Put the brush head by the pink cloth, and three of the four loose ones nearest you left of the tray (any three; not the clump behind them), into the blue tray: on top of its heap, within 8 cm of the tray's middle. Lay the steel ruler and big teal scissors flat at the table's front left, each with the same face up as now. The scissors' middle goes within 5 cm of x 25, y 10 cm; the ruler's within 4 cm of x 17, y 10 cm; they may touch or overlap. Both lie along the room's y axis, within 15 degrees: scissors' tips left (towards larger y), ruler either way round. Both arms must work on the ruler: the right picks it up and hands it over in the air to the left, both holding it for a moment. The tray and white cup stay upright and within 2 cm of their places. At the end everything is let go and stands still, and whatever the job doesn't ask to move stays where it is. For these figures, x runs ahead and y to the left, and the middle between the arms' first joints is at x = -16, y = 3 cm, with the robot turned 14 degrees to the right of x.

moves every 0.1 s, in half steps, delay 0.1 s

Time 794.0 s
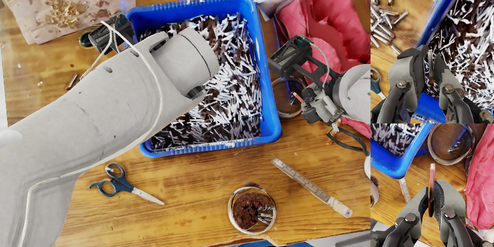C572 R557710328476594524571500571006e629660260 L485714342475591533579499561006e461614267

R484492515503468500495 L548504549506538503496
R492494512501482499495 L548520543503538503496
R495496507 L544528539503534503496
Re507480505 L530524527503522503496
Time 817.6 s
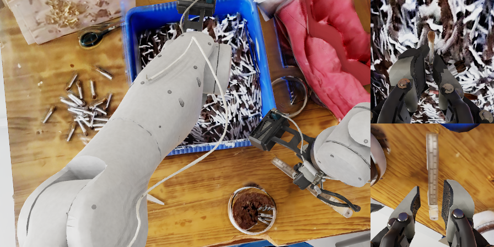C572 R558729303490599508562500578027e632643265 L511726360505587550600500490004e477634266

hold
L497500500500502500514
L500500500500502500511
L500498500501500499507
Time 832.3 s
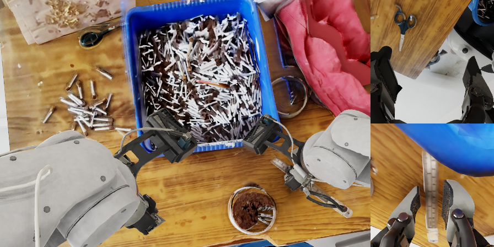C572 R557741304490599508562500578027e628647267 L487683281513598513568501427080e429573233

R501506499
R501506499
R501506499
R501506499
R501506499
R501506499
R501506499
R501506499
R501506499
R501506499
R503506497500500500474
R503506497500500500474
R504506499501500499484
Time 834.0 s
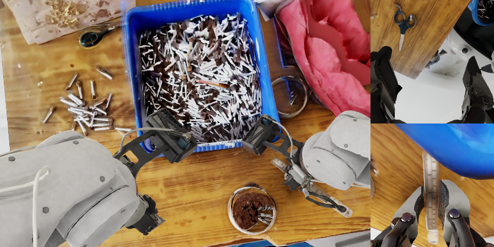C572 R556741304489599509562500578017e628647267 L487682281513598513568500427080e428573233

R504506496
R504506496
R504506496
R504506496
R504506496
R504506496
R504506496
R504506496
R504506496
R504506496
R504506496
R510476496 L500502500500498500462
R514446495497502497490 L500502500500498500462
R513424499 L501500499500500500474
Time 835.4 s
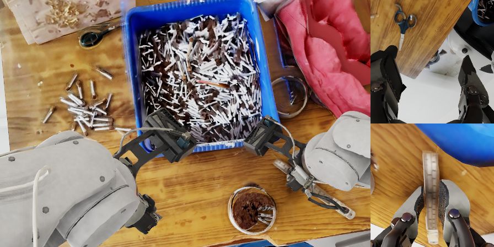C572 R558739303490599507562500578017e629647267 L487682281513598513568501427059e428573233

R505444506 L501500499500500500493
R506444503501506499490
R507434499497510497490
R501418504499510499490
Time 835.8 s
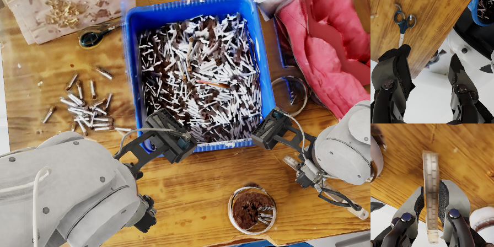C572 R560727302492600506565500576017e632642265 L487682281513598513568500427043e428573233

R503444506501508499490
R497444506499514496490
R499434501492522491490
R490430509495520494490
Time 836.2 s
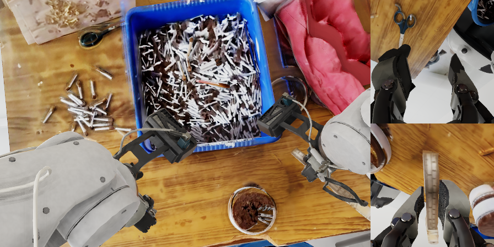C572 R561715302497600504572500569017e632638266 L487682281513598513569500427043e428573233

R484440509493524495490 L500500500
R480448508490532493490e466454534
R473456509488534492490e456452538 L499500501
R474464513489534491490 L499502501
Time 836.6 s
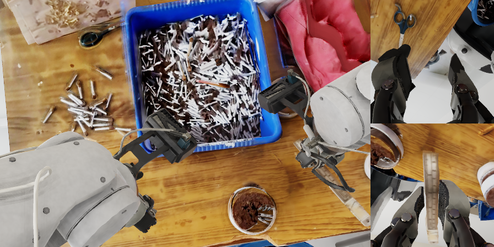C572 R558705303501600496585501553017e627632271 L487682280513598513569500427043e428573233

R471476510488534492490
R467486506486534494490
R466492507486536494490
R464496506487536495490
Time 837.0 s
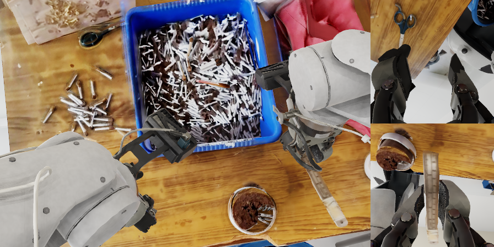C572 R552701304504599485596500529017e618627277 L487682281513598513569501427043e428573233

R463500504487536498490
R462504503486536499490
R463508507489536497490
R464506514492538494490e423406511
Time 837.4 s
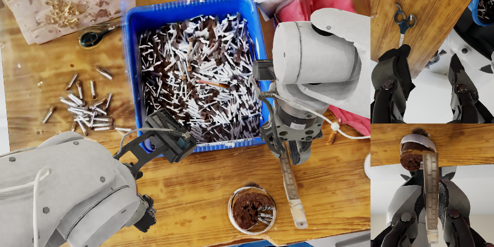C572 R544701303498596473600503503017e609621281 L487682281513598513569501427043e428573233

R461510514493540495490e425428507
R460514513493540495490
R459516508494538497490
R453518502494538500490
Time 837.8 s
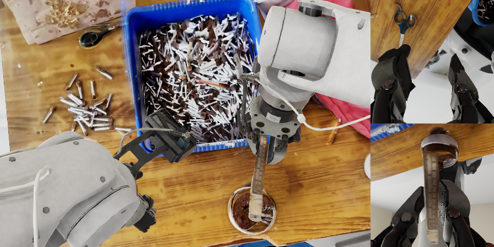C572 R536703304492594468597501478017e598609283 L487683281513598513569501427043e428573233

R450520499494536500490
R446522498497536500490
R439522493499538499490
R437522488499538499490e449484498
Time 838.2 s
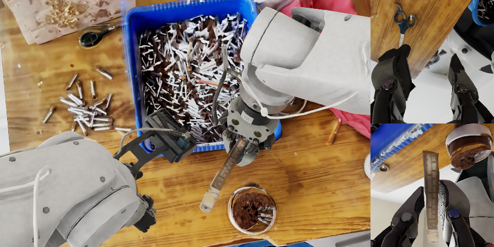C572 R523708304481593469585500448017e589607284 L487683281513598513569500427043e429573234

R434518482503534497490e435468492 L506528503
R445514485506526492490 L508548506
R454508485505520493490 L504552502
R476506492503510497490 L504542504e500528530
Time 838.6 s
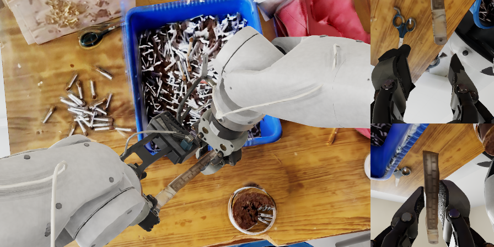C572 R511711302475594475570500429017e579604283 L488688282513598514568501427043e430575237

R496502496 L504536504e496526525
Re486488494 L507528502
Re482486492 L506522500
L504518502
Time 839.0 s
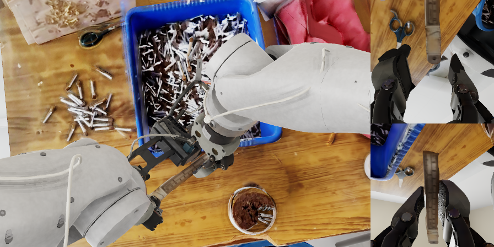C572 R509712301475594477568500427017e576602282 L489695282513598513569500427043e431579242

L501512501
L500510500
L501512501
L501514501
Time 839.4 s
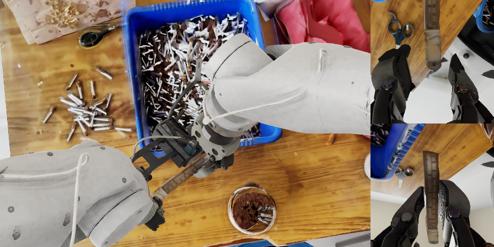C572 R509712301476594477568500427017e574601281 L489697283513598513568500427043e431581244

Re483490494 L500514503
Re482488492 L500510500
L500504500
hold
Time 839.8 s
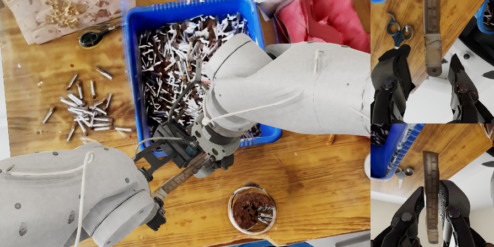C572 R509712301476594477568500427017e573600281 L489700283513598513568500427043e432582246

hold
hold
L500500500501500499460
L500500500501500499460
L499500499499498499470
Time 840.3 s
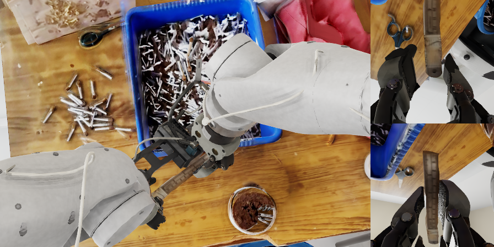C572 R509711301475594477568500427017e572600281 L489700283514598514568501427025e432582246

L499500501500498500482
L499500501500500500482
L499500501500500500482
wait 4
R500500500500500500535
R500500500500500500535
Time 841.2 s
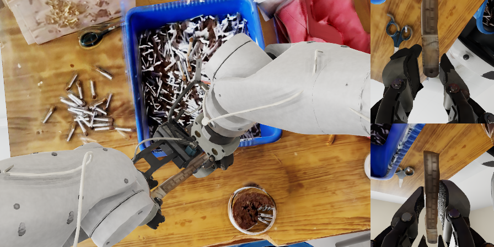C572 R509711301475594477568500427019e572600280 L489700283514598513569500427020e432582246

R500500500500500500528
R499500501500498500509
hold
hold
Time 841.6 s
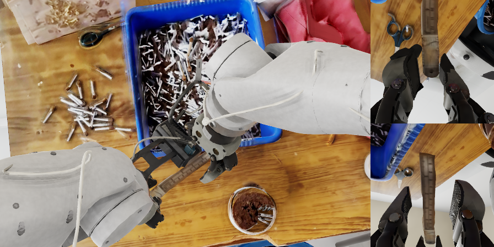C572 R509712301476594477569499427050e572600280 L489700283514598513569500427020e432582246

hold
R518482513501496499500
R537466528504492496500
R544458541506492497500
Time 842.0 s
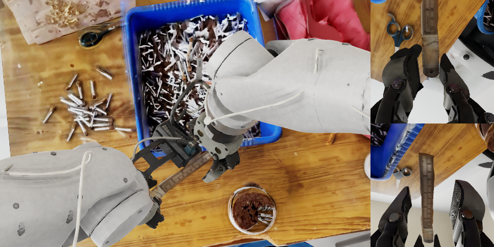C572 R512710302478595476571499429050e573599280 L489700283514598513569500427020e431582245

R544464539507488496500 L475508488504506496490
R547472536509484495500e503476489 L449514474506512492490
R545474534509482495500e495474486 L431518463506514492490
R533486527507488493500 L457510480504508496490
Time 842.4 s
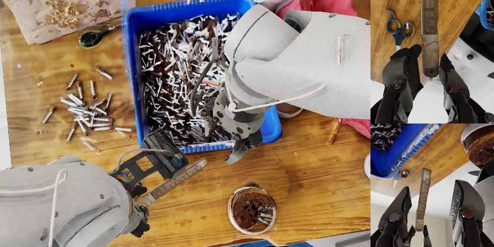C572 R520704309483596479578500437050e577595279 L483702280518597515563500423020e426583242

R527490521506490495500 L461520481505506493490e452520471
R535490520507484493500 L454532483509514486490e436534464
R541486527510480493500e485476484 L442544469508514485490
R539488527512480495500e477472481 L444550472508512485490
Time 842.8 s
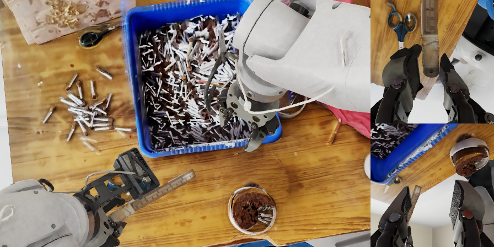C572 R526702312488598482583499445050e577593278 L476705277525595519557501418020e416586235

R543492526513480491500 L449554474508512482490
R540492520512480492500 L449558477506512483490
R525494512504488496500 L464538484503504492490
R525496512506490497500e488486490 L471542489503504492490e475540488
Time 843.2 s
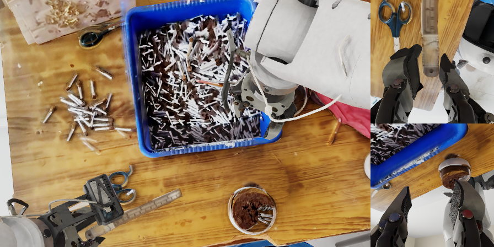C572 R533700317495599488591500458050e574589275 L466716272539589521547500412020e406594229

R530496518510484496500e488484487 L474554489506508489490e473552492
R539496519512482492500 L462568483503506489490
R525496512507488496500 L475546485500504492490
R521498508506490497500 L482542492500502494490
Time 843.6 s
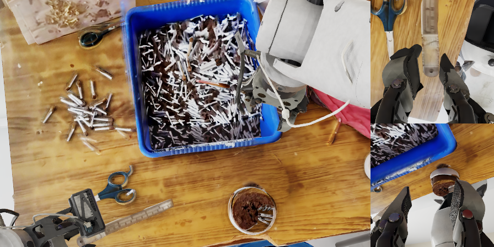C572 R538699320498600494595500468050e573587273 L461725270547585522542500409020e402603228

R521498511506490497500 L492540497
R521498511506492497500 L490542495501502499490
R519498509504492499500 L494534497
R515498508504494499500 L494528497499502499490
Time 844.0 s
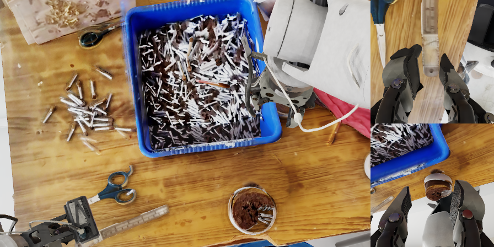C572 R541699322499600497597500475050e574585272 L459733269550584523541500409020e401608230

R514498506503496497500 L496522498
R511498506501496499500 L496518498501502499490e496518498
R510498505501496499500 L496516498e494516497
R510498505 L497512500
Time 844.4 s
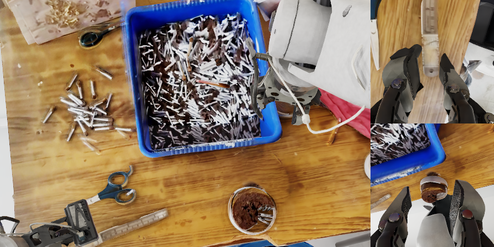C572 R543699323500600499598500479050e575585272 L458737269551583522539500408020e401612232

R508498503 L499512501
R506500503 L499514501
R504500502 L499510501
R504500502 L499506501
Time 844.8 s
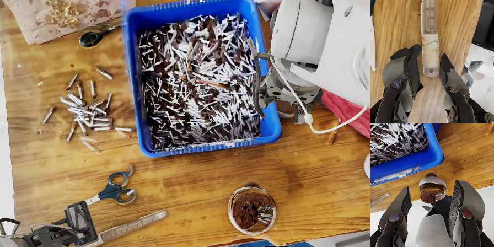C572 R544699323500600499598500479050e575585272 L458739269551583522540500408020e401614232

hold
hold
hold
hold
L497500500500500500534
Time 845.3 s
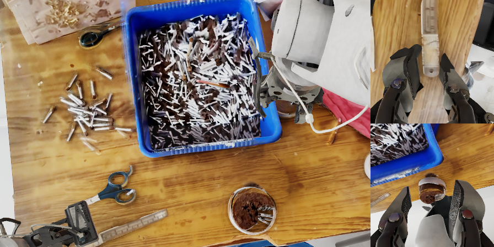C572 R544699323500600499598500479050e575585272 L458739269551583522540500408020e401614232

L499500499500500500534
L499500499500500500528
L499500499500500500508
hold
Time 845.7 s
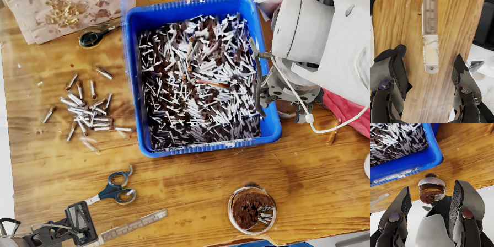C572 R544699323500600499598500479050e575585272 L458739269551583522540500408052e401614232

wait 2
L504458502502500496500
L510414505503500492500
L521392516509500483500
L527392521514500476500
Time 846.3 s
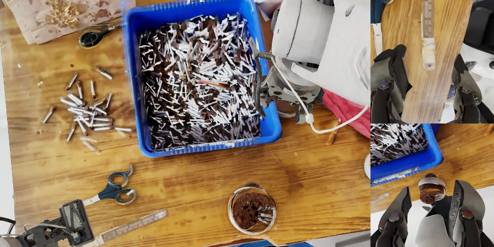C572 R544699323500600499598500479050e575585272 L459729268555580523539499408052e399609226

L533404521515498469500e472500420
L539414521515498467500e475516428
L523452516509498481500
L508482509506500495500
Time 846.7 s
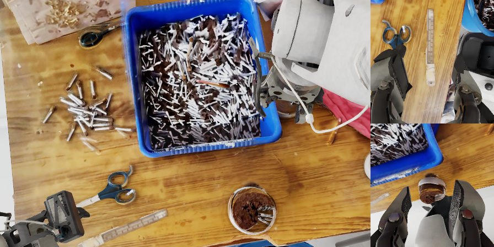C572 R544699323500600499598500479050e575585272 L465713271568567529540499408052e395607213

L501496501
hold
hold
hold
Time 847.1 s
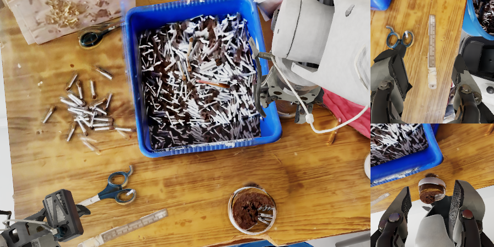C572 R544699323500600499598500479050e575585272 L466711272570565530540500408052e394608211

hold
hold
hold
hold
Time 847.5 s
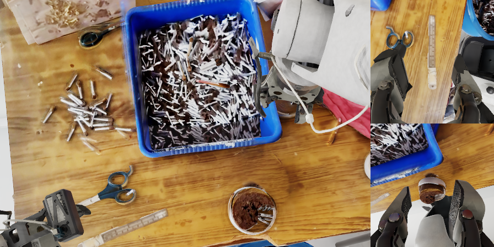C572 R544699323500600499598500479050e575585272 L466711272570565530540500408052e394608211

hold
hold
hold
hold
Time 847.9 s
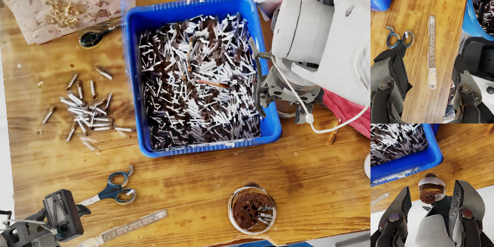C572 R544699323500600499598500479050e575585272 L466711272570565530540500408052e394608211

hold
hold
hold
hold
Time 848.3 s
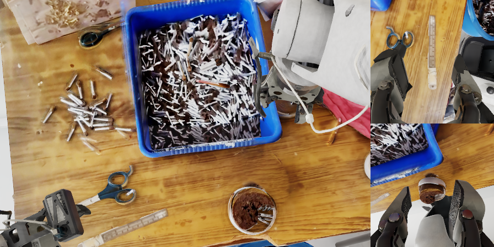C572 R544699323500600499598500479050e575585272 L466711272570565530540500408052e394608211

done
